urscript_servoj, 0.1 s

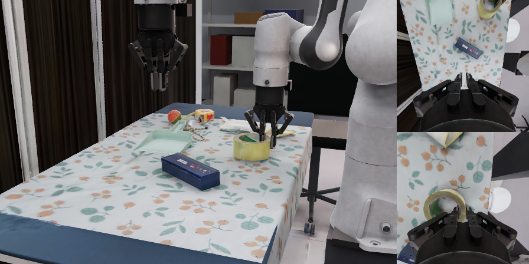R joints 47 -2 -13 -168 -1 166 78, 270 -62 46, -1 0 -100, -100 -5 1, 16. L joints -11 -15 9 -142 3 126 41, 441 238 246, -1 0 -100, -100 -1 1, 12. Camera 15 1061 406, 36 -89 -28, -93 -38 0
servoj([0.8278, -0.0287, -0.2331, -2.9329, -0.0184, 2.8951, 1.3575]) # right
rq_move(206) # right
servoj([-0.1870, -0.2693, 0.1513, -2.4706, 0.0492, 2.1993, 0.7082]) # left
rq_move(220) # left

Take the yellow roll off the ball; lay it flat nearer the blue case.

servoj([0.8318, -0.0018, -0.2325, -2.9125, -0.0038, 2.9117, 1.3457]) # right
rq_move(255) # right
